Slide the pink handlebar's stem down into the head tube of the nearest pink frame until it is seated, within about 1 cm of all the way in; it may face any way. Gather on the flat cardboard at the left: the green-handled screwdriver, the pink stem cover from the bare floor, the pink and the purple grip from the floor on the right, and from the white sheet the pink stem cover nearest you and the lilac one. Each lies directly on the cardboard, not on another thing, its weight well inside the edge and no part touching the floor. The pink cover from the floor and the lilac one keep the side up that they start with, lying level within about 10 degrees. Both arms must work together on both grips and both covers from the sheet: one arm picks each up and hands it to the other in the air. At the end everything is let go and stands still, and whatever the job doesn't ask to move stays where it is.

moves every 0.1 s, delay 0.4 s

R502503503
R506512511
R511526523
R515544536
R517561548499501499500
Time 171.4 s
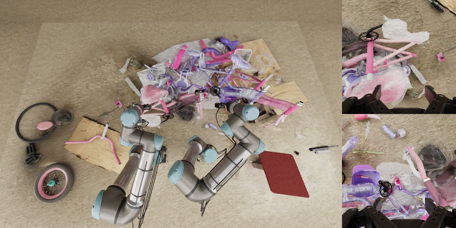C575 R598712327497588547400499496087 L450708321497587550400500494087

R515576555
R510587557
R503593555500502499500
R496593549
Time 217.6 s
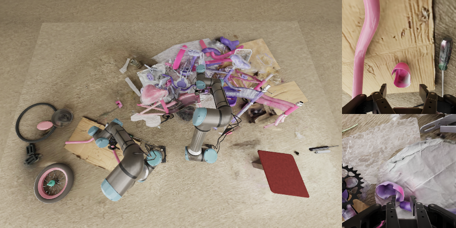C575 R589795399527596491406529519032 L392795250542584465564501577069

R502507499
R503509499
R503511499
R503513498
R503512498
R502512498
R502509499
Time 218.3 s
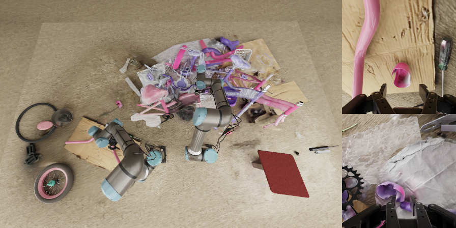C575 R590797398527596491406529519032 L392795250542584465564501577069

R502509499
R502508499
R502508499
R502508499
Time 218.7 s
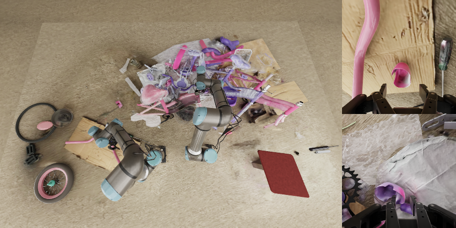C575 R590799398527596491406529519032 L392795250542584465564501577069

R501507499
R501507500
R501506500
R501506500
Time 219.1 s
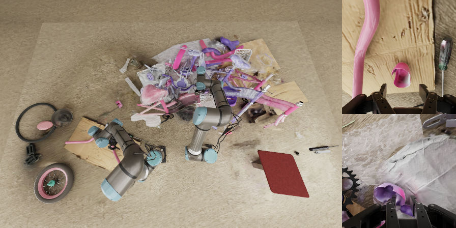C575 R591801398527596491406529519032 L392795250542584465564501577069

R501506499
R501506499
R501506499
R501506499
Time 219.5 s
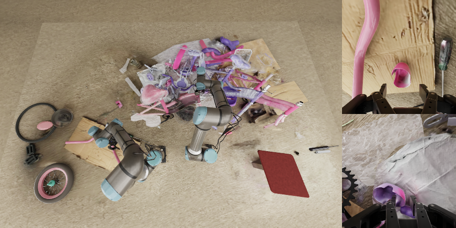C575 R591802398527596491406529519032 L392795250542584465564501577069

R501506499
R501506499
R501506499
R501506499
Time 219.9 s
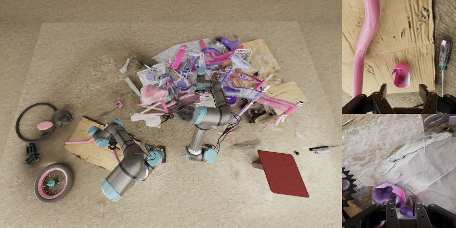C575 R591803398527596491406529519032 L392795250542584465564501577069

R501505500
R501504500
R501503500
R501502500
